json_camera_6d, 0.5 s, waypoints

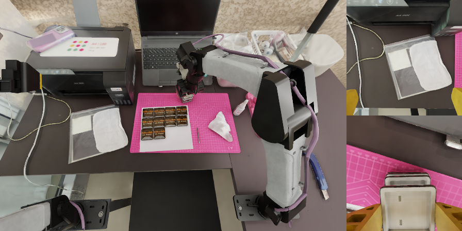R 64 -104 635, -9 25 96, 94 -29 17, 48. L -369 -73 318, -5 1 100, 100 -3 5, 94. Camera 562, 2 -48 -88
{"right": {"position": [0.064, -0.104, 0.635], "rotation": [-0.326, -0.921, 0.213, 0.941, -0.295, 0.165], "gripper": 0.048}, "left": {"position": [-0.369, -0.073, 0.318], "rotation": [-0.033, -0.999, 0.011, 0.998, -0.032, 0.049], "gripper": 0.094}}

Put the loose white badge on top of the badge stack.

{"right": {"position": [0.063, -0.101, 0.647], "rotation": [-0.331, -0.919, 0.214, 0.940, -0.300, 0.165], "gripper": 0.046}, "left": {"position": [-0.369, -0.073, 0.318], "rotation": [-0.032, -0.999, 0.011, 0.998, -0.032, 0.048], "gripper": 0.094}}
